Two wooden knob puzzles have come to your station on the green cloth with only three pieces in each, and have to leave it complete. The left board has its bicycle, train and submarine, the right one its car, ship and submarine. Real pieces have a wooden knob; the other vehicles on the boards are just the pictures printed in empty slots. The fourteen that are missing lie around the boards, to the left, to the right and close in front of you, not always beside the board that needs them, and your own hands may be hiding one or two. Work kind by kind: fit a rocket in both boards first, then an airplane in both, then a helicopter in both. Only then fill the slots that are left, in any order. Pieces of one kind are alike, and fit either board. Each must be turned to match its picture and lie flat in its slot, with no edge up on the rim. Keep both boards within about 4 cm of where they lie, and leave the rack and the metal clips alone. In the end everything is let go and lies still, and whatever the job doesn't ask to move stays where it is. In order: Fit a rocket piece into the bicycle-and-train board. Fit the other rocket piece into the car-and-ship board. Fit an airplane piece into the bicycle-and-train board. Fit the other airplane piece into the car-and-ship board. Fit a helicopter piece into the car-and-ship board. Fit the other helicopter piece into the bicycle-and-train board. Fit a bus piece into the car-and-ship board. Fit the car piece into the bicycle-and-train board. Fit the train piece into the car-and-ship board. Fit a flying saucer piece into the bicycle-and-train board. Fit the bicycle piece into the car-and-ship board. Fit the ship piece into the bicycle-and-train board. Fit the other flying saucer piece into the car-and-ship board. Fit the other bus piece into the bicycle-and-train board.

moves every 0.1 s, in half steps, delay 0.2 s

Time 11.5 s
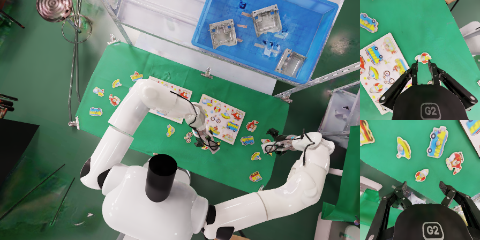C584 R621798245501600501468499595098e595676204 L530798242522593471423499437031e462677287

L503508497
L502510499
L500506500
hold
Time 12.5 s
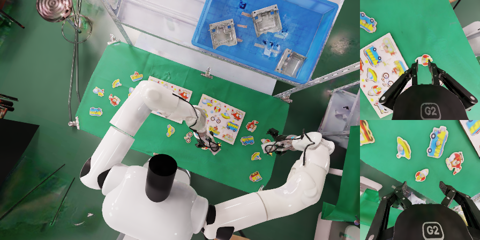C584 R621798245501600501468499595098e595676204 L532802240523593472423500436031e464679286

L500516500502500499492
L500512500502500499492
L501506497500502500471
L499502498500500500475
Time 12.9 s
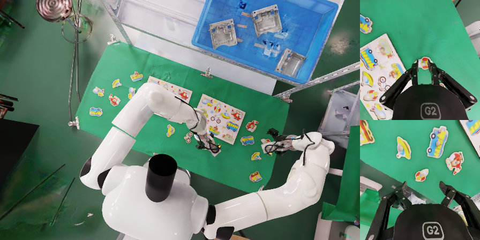C584 R621798245501600501468499595098e595676204 L533805239523594473423500436027e466681285

L499500498498500501486
L500500500500500500490e496510501
L498488501498498501490
L496476500497498499490
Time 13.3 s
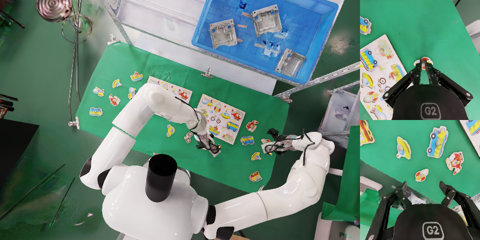C584 R621798245501600501468499595098e595676204 L533806239523593473423501437010e466681285

L491464516495494498490
L483456528493492499490
L470468549493490499490
L460482557493490499490
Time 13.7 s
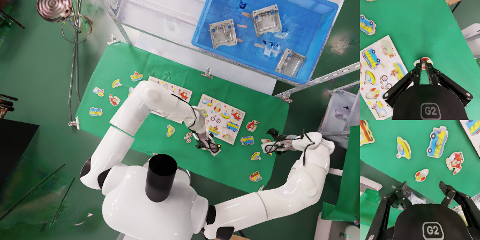C584 R621798245501600501468499595098e595676204 L532801240524593471424500435010e462680287

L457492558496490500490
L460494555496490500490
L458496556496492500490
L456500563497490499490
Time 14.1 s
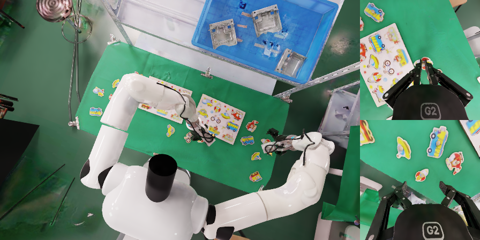C584 R621798245501600501468499595098e595676204 L525797250527591469427498431010e449679293

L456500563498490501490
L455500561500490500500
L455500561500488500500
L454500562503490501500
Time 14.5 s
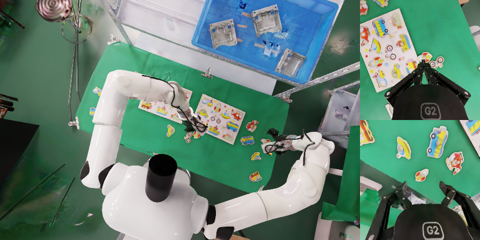C584 R621798245501600501468499595098e595676204 L516797262529591470431498428000e438680296

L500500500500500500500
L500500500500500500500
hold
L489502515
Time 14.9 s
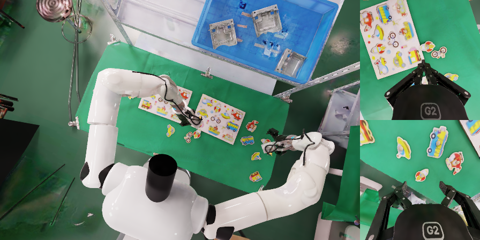C584 R621798245501600501468499595098e595676204 L512797269530591471434499425000e431680297

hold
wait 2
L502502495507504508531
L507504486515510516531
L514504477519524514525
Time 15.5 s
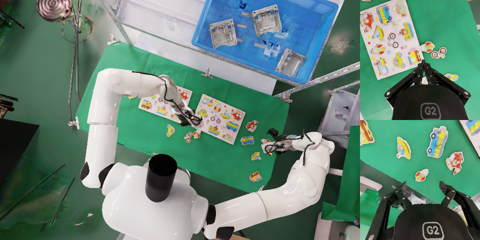C584 R621798245501600501468499595098e595676204 L511797270530591472434498425003e433679297

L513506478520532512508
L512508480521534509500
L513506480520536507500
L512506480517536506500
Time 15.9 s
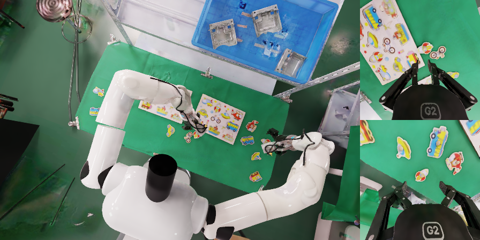C584 R621798245501600501468499595098e595676204 L513798266518596480423501436030e448674294

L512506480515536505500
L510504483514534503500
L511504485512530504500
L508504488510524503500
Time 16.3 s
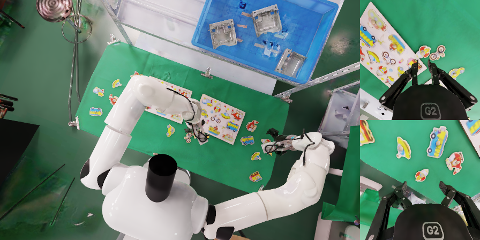C584 R621798245501600501468499595098e595676204 L516799262511599488410505457030e460671288

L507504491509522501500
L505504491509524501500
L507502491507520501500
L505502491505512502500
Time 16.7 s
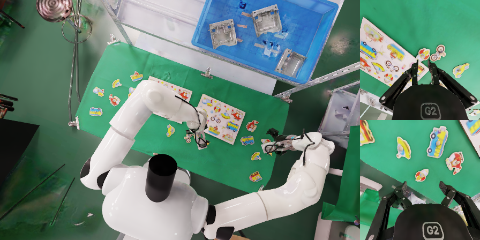C584 R621798245501600501468499595098e595676204 L517800260508599494404506474030e467670284

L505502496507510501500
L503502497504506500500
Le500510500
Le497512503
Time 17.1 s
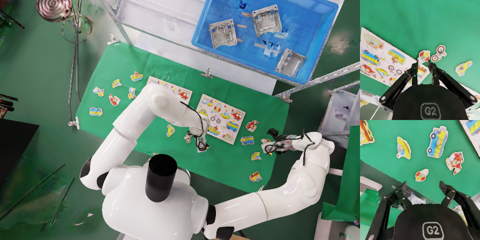C584 R621798245501600501468499595098e595676204 L518800258506600497402506483030e471670281

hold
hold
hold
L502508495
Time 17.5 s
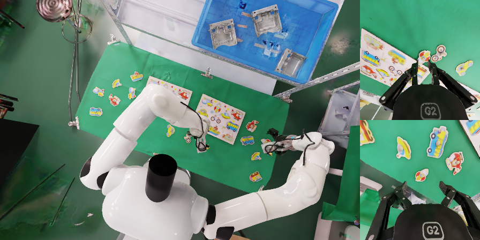C584 R621798245501600501468499595098e595676204 L519800258506600497401506484030e471671281

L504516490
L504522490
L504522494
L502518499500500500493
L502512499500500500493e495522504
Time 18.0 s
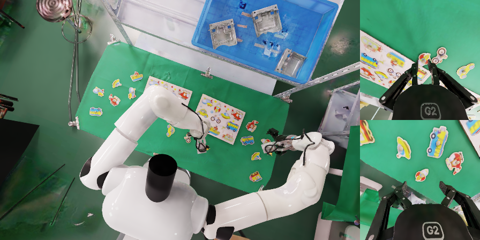C584 R621798245501600501468499595098e595676204 L519803257506600497402506484030e472673280

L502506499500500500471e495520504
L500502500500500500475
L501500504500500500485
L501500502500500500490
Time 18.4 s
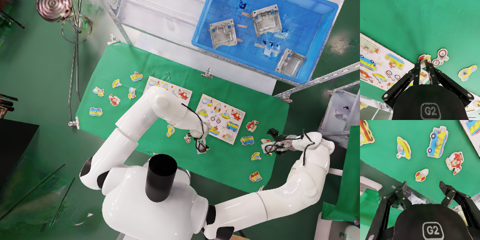C584 R621798245501600501468499595098e595676204 L519805256506600497402506484013e472676281

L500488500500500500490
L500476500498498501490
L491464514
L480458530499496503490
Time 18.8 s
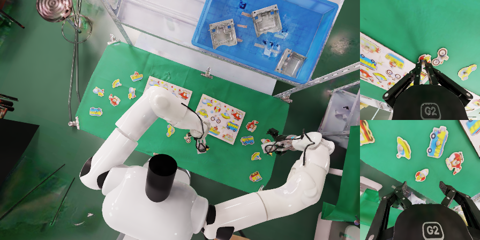C584 R621798245501600501468499595098e595676204 L519804256506600497401505484010e471676281

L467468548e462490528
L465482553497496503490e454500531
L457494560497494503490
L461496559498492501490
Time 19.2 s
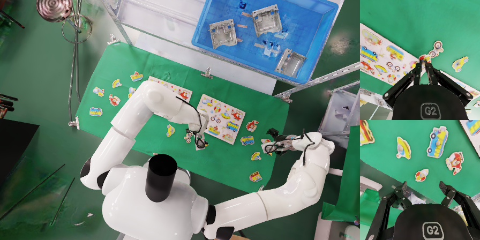C584 R621798245501600501468499595098e595676204 L515797263505600496402504482010e466672285

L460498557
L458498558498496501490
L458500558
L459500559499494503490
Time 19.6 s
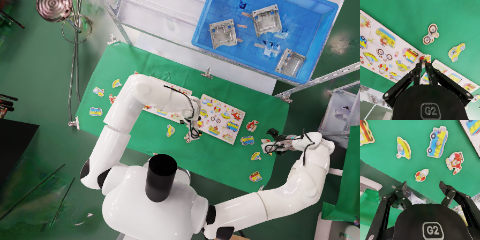C584 R621798245501600501468499595098e595676204 L507797274504600495402503479010e457672290

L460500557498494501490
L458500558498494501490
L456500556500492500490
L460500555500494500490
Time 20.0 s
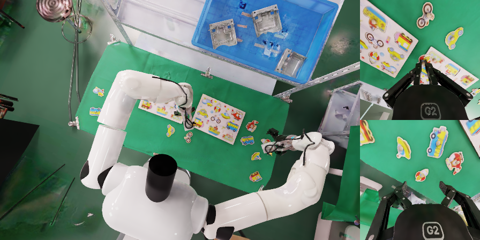C584 R621798245501600501468499595098e595676204 L499797286504600494403502477010e448672294

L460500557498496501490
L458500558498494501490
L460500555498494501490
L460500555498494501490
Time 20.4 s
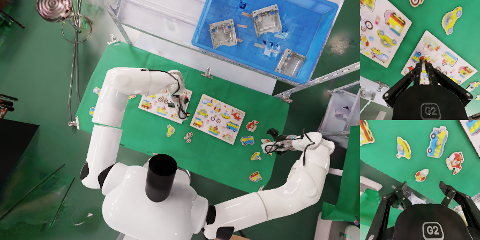C584 R621798245501600501468499595098e595676204 L491797298503600494403502474010e440673296

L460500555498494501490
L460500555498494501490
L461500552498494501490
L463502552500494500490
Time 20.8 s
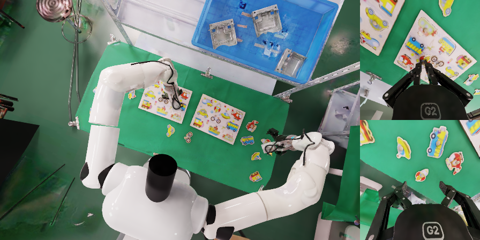C584 R621798245501600501468499595098e595676204 L482797309503600493404501472010e436674297

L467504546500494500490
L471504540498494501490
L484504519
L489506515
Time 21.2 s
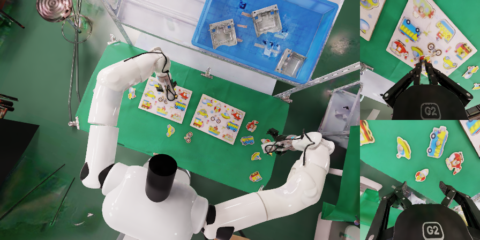C584 R621798245501600501468499595098e595676204 L475797320503600494405501469010e434676297

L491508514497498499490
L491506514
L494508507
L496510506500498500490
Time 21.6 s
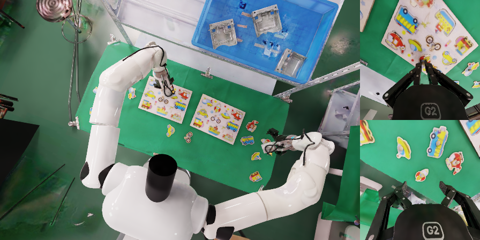C584 R621798245501600501468499595098e595676204 L472798324503600493406500467010e435678297

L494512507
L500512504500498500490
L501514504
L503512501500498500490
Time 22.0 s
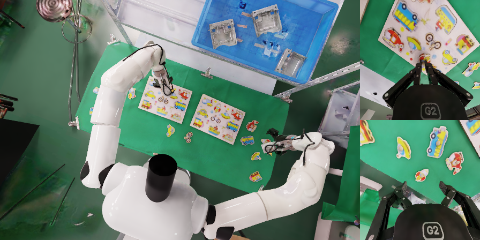C584 R621798245501600501468499595098e595676204 L470800325503600492406500465010e436680296

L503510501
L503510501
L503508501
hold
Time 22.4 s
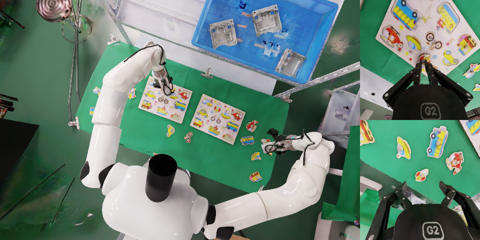C584 R621798245501600501468499595098e595676204 L470802326503600492407500464010e437681296

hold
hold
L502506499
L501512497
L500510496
